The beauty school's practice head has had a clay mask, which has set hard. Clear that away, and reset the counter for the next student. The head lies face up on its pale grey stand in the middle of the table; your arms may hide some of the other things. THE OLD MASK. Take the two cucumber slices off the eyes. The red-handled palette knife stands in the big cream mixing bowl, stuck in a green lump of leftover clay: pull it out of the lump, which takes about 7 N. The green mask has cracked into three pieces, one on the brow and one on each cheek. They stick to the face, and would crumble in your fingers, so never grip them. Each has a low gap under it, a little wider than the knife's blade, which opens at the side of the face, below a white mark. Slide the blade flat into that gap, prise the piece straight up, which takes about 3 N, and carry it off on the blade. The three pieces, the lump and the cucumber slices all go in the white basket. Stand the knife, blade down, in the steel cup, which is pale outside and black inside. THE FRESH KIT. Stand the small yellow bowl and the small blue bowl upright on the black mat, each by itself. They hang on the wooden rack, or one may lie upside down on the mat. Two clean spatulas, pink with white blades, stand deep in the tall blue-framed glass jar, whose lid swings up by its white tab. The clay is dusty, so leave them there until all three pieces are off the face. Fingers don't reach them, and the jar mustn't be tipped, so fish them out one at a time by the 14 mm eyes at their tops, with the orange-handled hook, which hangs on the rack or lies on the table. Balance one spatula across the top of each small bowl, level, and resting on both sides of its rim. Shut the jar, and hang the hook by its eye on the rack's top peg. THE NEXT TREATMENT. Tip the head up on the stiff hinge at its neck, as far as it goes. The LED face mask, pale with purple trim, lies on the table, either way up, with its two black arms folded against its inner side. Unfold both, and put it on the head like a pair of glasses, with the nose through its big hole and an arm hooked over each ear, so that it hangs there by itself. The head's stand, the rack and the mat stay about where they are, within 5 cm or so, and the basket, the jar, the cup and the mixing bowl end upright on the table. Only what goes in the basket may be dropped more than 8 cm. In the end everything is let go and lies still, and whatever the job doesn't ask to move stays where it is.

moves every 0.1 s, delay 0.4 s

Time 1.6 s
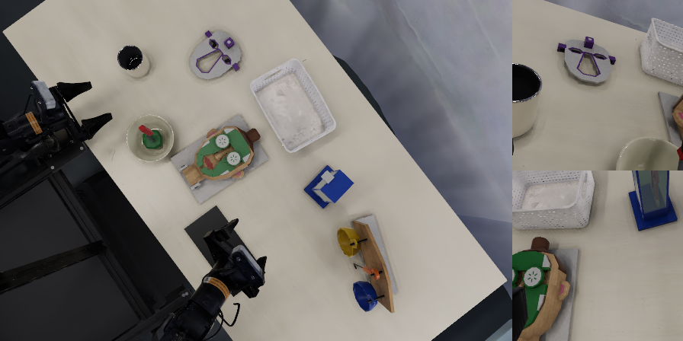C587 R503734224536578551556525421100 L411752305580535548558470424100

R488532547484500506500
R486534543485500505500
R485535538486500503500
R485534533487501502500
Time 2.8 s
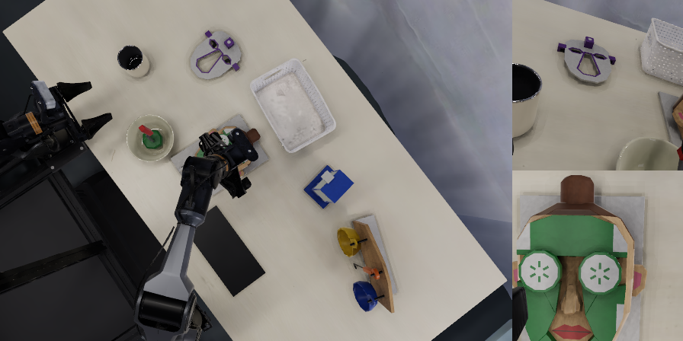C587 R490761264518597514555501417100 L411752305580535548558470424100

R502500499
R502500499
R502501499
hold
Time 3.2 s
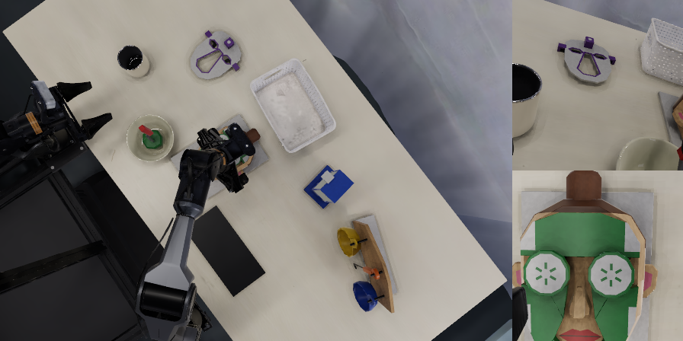C587 R490762265518598512555500416100 L411752305580535548558470424100

hold
hold
hold
R500510501498500504460
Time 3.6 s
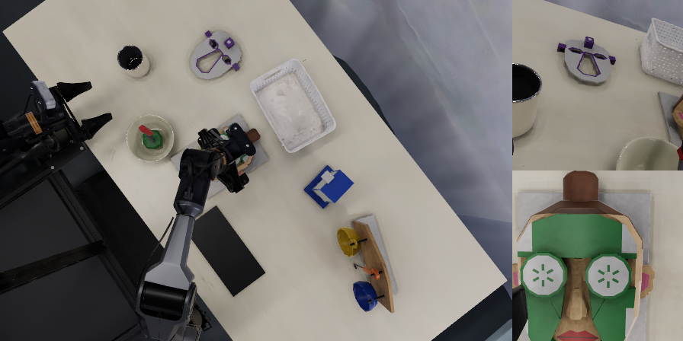C587 R490762265519598511555499416100 L411752305580535548558470424100

R501519502495500507460
R501522502495500508468
R501520500496500508486
R500517500497499507495
R501513501498499506500
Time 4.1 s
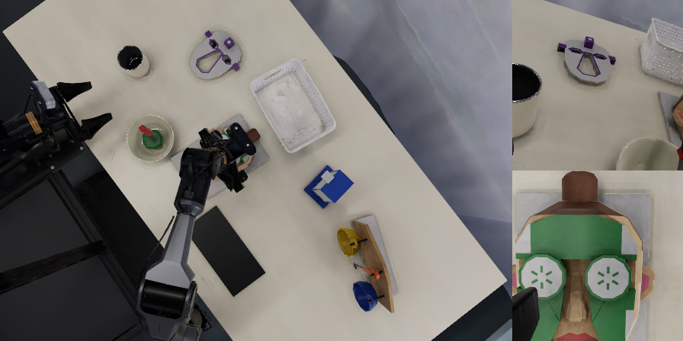C587 R490764265518598510555498416076 L411752305580535548558470424100

R500511501498500505500
R500507501499500503500
R500507500
R500507501
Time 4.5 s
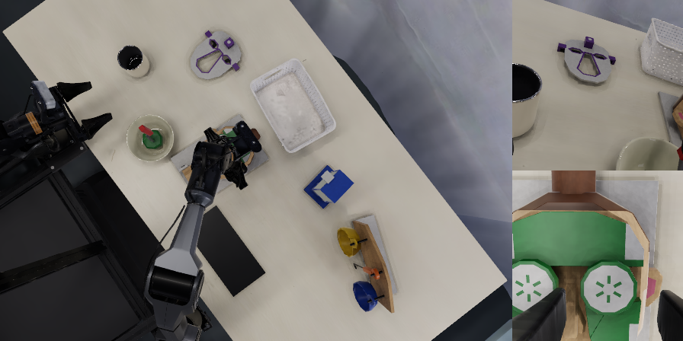C587 R491771266511599504555498416053 L411752305580535548558470424100

R500509501
R500510500
R500508500
R500506500
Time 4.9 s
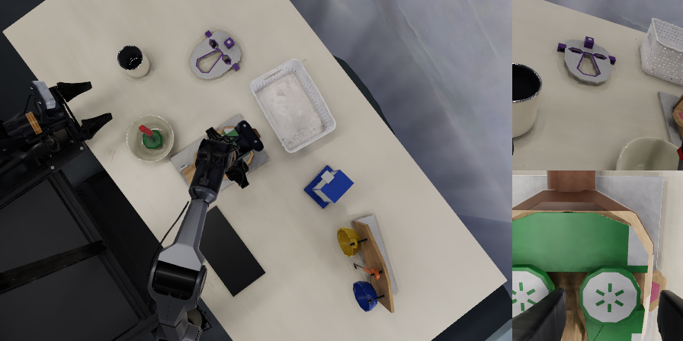C587 R491773266509600503555497416053 L411752305580535548558470424100

R500504500
R500503500
R500503500
R500503500
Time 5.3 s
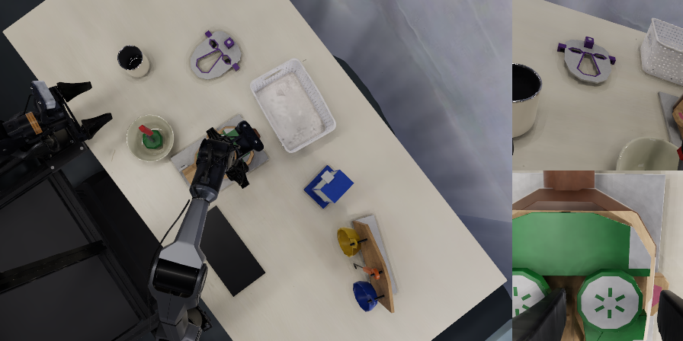C587 R491775266509600502555497416053 L411752305580535548558470424100

R500503500
R499502500
hold
hold
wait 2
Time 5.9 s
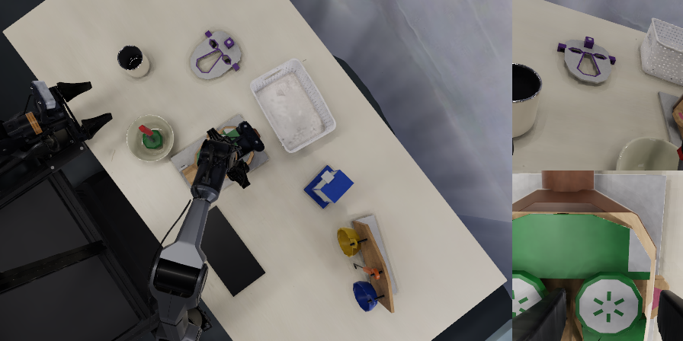C587 R491776265508600503555498416053 L411752305580535548558470424100

R500500500500500500477
R500500500500500500477
R500500500500500500488
R500500500500500500493
R500500500500500500493
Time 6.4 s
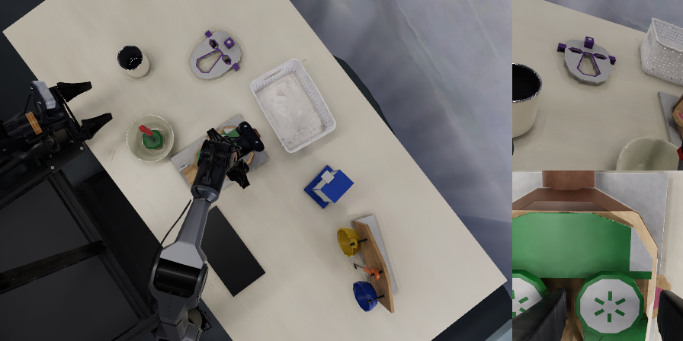C587 R491776265508600503555498416047 L411752305580535548558470424100

R500500500500500500493
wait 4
R499487499503500496490
R499473499505500493490
R503464504508498490504
R510459510510496488500
R519466517509493489490
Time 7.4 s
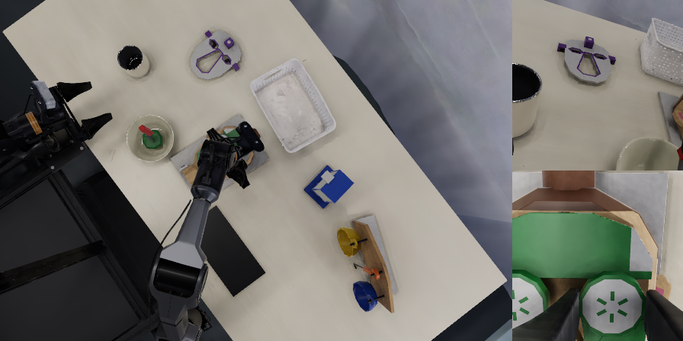C587 R491776265508600503555498416037 L411752305580535548558470424100

R526473522508490491490
R531477526507488492504
R534481528507487493500
R534486527506487493490
